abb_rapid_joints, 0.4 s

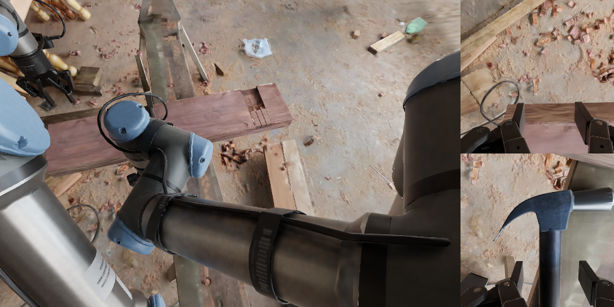R joints -29 -116 -102 -51 90 37, 409 150 50, 1 0 -100, 39 -92 0, 56. L joints -68 -133 -66 -81 93 13, 707 452 88, -17 -3 -99, 14 -99 0, 52. Camera 148 24 699, 44 -12 -89, -15 -99 6
T_ROB_R: MoveAbsJ [-29.4,-116.3,-101.9,-51.5,90.0,37.1], vmax, fine, tool0;
T_ROB_R: g_MoveTo 56.2;
T_ROB_L: MoveAbsJ [-68.5,-132.6,-65.9,-81.1,92.5,12.5], vmax, fine, tool0;
T_ROB_L: g_MoveTo 51.9;

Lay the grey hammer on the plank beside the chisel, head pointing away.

T_ROB_R: MoveAbsJ [-29.4,-119.1,-103.2,-47.4,89.9,37.1], vmax, fine, tool0;
T_ROB_R: g_MoveTo 55.6;
